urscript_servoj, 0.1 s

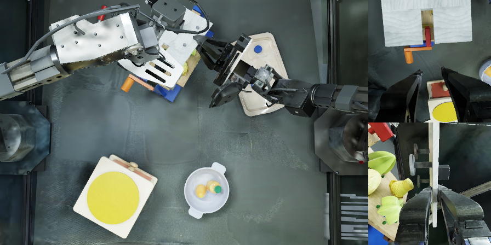R joints -24 9 48 10 -58 -69, 222 -38 180, 52 85 -1, 38 -23 89, 6. L joints 19 14 -21 0 96 -40, 132 72 237, 0 0 -100, -52 -85 0, 26. Camera -7 -7 856, 6 0 -100, 0 -100 0
servoj([-0.4144, 0.1486, 0.8447, 0.1808, -1.0138, -1.2031]) # right
rq_move(231) # right
servoj([0.3360, 0.2453, -0.3619, -0.0026, 1.6806, -0.7053]) # left
rq_move(152) # left

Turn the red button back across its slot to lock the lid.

servoj([-0.3568, 0.2341, 0.8489, 0.2387, -1.1109, -1.4499]) # right
rq_move(255) # right
rq_move(153) # left
